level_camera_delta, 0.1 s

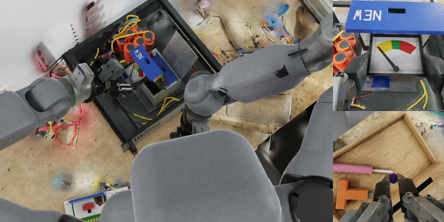R 36 1217 221, -19 93 -33, -97 -22 -7, 13. L -85 1091 435, 64 60 47, 59 0 -81, 60. Camera 1293, 0 96 28, 100 0 0

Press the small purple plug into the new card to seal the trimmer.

R501485515507509516487 L500500500500500500459
